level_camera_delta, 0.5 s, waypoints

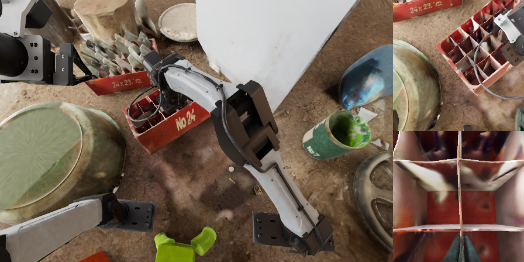R -108 563 341, -10 98 17, 82 -1 57, 2. L -280 255 236, 3 89 45, 100 0 -8, 98. Camera 789, -4 92 39, 100 4 0

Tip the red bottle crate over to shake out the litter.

R495519515512477510498 L500500500500500500501
